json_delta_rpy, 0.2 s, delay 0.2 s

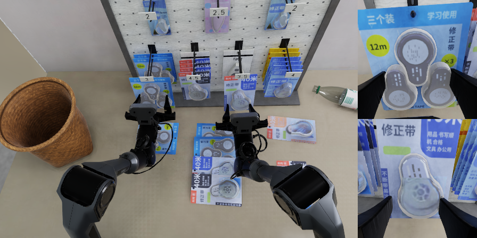R 486 -83 133, 99 7 -13, 7 -100 2, 66. L 490 205 178, 99 1 -10, 1 -100 -1, 88. Camera 4 -2 927, 48 13 -87, 8 -99 -11

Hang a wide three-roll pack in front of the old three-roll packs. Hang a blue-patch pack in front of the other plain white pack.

{"right": {"position": {"x": 18.8, "y": 3.2, "z": -0.2}, "rotation": {"roll": 0.9, "pitch": -1.6, "yaw": -0.9}, "grip": 0.25}, "left": {"position": {"x": 13.4, "y": -0.2, "z": 0.2}, "rotation": {"roll": -0.1, "pitch": -1.0, "yaw": 0.8}, "grip": 0.49}}
